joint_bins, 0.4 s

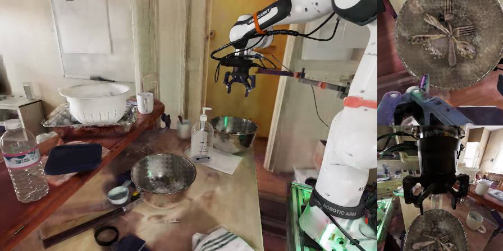R joints -7 -5 -37 -117 -4 115 61, 386 -383 281, 1 -2 -100, 97 -22 2, 88. Camera 211 644 528, 35 -86 -38, -92 -39 3

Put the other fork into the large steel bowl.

129 127 127 127 127 128 128 255
